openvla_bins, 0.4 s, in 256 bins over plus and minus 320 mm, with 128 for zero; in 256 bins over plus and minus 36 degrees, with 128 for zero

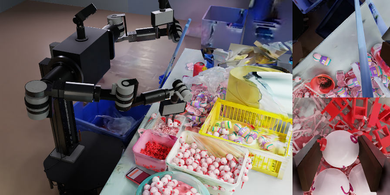R 136 137 1977, -10 70 70, 95 -14 27, 31. L 106 -408 2211, 2 82 57, 88 -29 38, 74. Camera 1271, 0 -83 -56

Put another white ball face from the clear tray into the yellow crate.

128 124 125 128 128 128 65 128 128 128 128 128 128 255
